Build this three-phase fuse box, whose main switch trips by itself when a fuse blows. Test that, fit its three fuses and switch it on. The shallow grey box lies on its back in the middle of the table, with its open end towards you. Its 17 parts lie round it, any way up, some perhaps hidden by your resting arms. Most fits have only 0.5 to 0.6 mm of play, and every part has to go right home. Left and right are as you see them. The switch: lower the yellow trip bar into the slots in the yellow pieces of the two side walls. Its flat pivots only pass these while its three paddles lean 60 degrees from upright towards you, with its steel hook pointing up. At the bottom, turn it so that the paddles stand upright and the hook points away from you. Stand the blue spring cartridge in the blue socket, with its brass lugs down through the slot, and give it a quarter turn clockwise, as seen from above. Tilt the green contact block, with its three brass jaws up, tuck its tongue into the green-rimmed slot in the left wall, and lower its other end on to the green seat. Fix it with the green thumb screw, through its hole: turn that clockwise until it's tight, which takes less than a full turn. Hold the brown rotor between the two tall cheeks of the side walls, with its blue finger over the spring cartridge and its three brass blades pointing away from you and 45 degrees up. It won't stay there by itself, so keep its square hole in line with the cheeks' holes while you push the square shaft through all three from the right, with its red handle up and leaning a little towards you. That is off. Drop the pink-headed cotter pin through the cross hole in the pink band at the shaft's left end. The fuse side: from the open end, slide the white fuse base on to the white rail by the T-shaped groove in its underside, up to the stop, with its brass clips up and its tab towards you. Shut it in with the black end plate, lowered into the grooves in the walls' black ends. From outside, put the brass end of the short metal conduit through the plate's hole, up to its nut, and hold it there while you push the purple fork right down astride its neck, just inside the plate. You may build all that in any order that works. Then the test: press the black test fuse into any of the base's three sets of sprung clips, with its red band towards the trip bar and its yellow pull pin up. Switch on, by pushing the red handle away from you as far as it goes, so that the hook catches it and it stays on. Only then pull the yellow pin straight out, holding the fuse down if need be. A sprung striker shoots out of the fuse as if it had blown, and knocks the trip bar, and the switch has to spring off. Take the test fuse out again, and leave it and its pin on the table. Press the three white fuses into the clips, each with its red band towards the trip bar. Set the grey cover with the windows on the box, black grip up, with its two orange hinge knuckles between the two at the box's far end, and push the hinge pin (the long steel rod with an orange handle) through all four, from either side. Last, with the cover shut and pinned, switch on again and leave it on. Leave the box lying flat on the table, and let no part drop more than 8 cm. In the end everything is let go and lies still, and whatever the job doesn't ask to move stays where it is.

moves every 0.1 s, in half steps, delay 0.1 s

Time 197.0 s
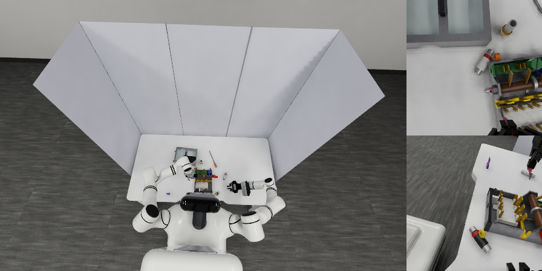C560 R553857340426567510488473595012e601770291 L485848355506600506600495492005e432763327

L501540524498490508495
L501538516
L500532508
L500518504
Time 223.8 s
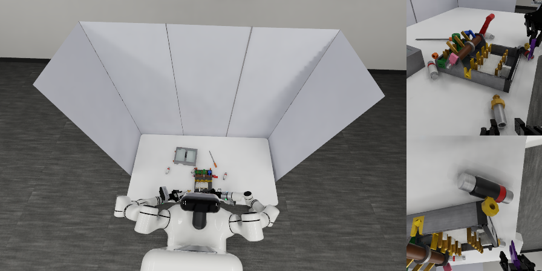C560 R509857326414549516479495402007e596779279 L464869329572560535545498410030e393769287

L504502504482500537500
L507494510480500541500
L498490504479500545500
L494482500477502549500
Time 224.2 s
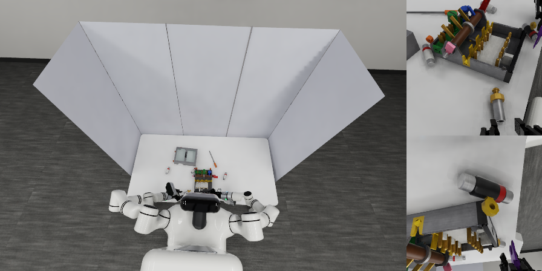C560 R509857326414549516479495402007e596779279 L465868328552582525545498411030e390760295

L490478499475502554500
L494480496479504547500e565498588
L498482494482504539500e568510566
L497488490486500527500
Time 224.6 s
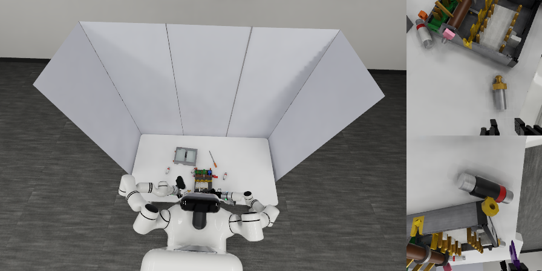C560 R509857326414549516479495402007e596779279 L463864328520598510545500411030e400757313

L500490498491502519500
L498496500495500510500
Le504510498
Le495510490
